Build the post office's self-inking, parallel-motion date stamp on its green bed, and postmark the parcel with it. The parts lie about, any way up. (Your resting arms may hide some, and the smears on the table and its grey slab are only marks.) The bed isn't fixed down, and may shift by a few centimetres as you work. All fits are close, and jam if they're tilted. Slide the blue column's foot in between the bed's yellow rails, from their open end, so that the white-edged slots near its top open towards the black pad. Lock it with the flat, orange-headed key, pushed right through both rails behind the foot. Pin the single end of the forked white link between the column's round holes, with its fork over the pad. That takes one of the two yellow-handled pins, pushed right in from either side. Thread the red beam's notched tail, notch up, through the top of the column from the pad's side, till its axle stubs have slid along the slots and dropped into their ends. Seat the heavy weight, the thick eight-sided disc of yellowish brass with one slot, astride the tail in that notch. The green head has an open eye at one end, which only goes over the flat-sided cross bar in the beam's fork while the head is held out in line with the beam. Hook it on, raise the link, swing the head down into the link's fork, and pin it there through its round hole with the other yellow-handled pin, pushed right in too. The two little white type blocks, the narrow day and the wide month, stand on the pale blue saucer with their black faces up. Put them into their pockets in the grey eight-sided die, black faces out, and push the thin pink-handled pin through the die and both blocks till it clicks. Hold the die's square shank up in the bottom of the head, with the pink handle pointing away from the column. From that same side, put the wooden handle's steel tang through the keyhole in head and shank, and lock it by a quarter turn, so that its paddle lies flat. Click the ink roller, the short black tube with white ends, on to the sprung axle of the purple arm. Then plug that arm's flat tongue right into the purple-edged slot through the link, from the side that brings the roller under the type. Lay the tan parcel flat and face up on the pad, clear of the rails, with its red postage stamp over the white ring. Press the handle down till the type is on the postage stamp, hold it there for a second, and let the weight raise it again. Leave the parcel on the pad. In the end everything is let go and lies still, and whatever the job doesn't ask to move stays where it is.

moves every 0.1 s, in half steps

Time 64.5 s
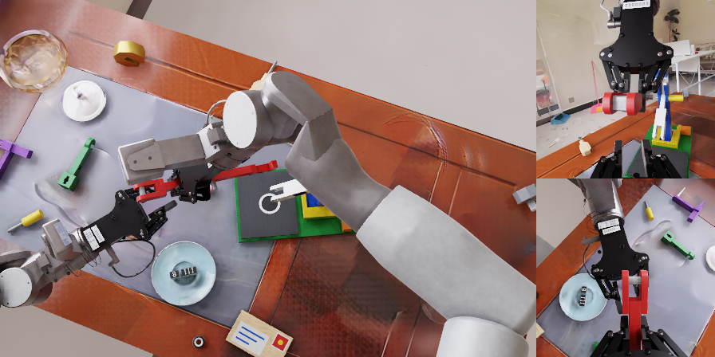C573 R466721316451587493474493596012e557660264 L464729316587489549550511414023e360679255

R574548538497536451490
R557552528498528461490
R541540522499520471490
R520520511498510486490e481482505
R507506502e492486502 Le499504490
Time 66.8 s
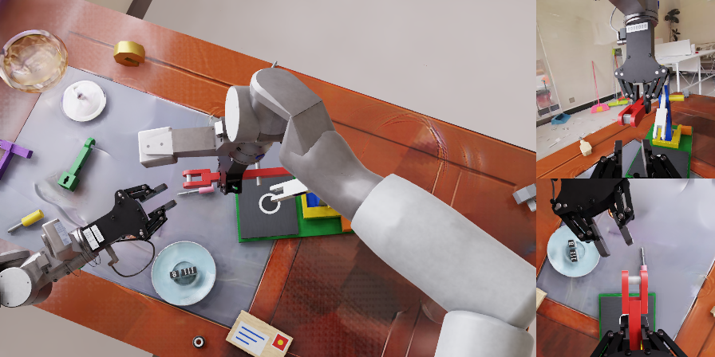C573 R483729322474597499491499600012e555650265 L464729316586489549550511414023e360680254

R515500500
R515500502
R513500501e502486499
R515500500e504486499
R516500504
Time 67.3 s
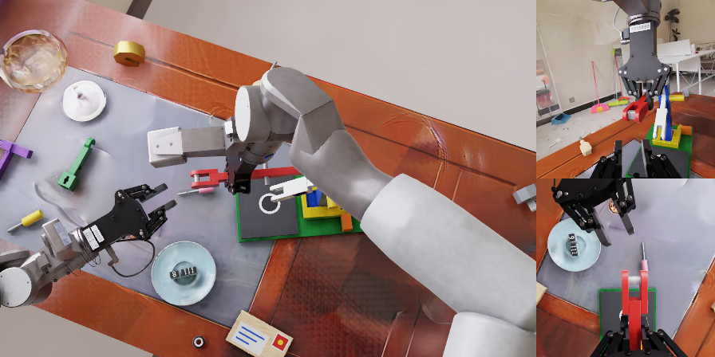C573 R486729322475597499491499600012e557649265 L464729316586489549550511414023e360680254

R515500502
R515500502
R515500502
R513500503
R515500502
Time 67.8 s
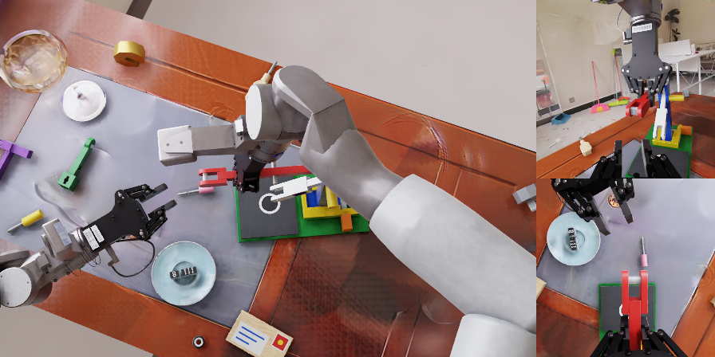C573 R489729322474597499491499600012e559648264 L464729316586489549550511414023e360680254

R515500500
R515500500
R515502502e501488498
R513502503e499486498
R516500504
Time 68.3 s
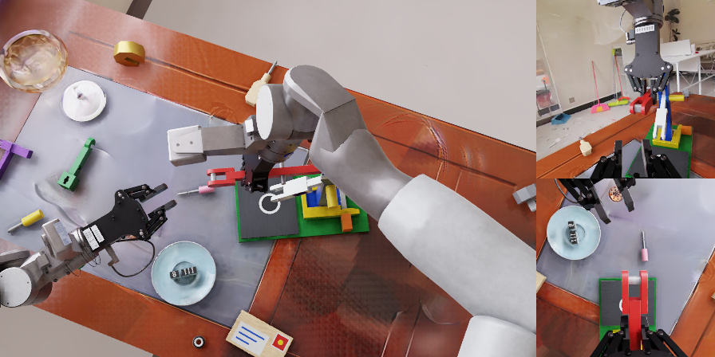C573 R492730322475597499491499600012e560647263 L464729316586489549550511414023e360680254

R515498502
R515500502
R513500503
R515500502
R515500502
